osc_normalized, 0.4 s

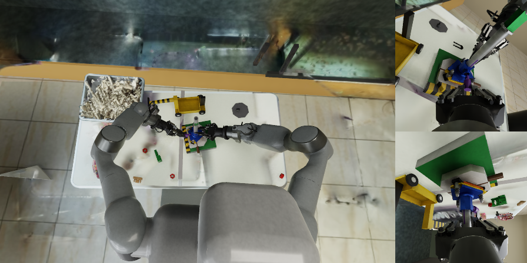R 489 57 138, 18 85 -50, -98 21 0, 22. L 471 125 104, -16 -79 -59, -80 -25 55, 18. Camera 70 47 1388, 32 0 -95, 5 -100 1

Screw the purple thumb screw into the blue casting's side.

[0.000, 0.000, 0.000, 0.000, 0.000, 0.000, 1.00, 0.009, -0.035, 0.000, 0.000, 0.000, 0.000, 1.00]
